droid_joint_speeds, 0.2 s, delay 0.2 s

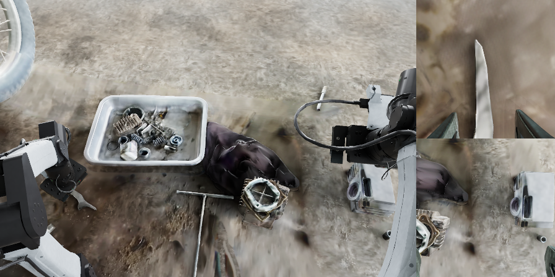R joints -13 78 98 -85 -6 -11, 272 -299 304, 44 0 -90, -1 -100 -1, 98. L joints 23 94 50 -36 -9 -44, 262 390 21, 9 20 -98, 93 -38 1, 46. Camera -100 -39 830, 58 6 -81, 11 -99 0

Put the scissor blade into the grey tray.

[0.00, 0.00, 0.00, 0.00, 0.00, 0.00, 0.00, 0.00, -0.01, -0.01, 0.00, 0.00, -0.01, 0.54]
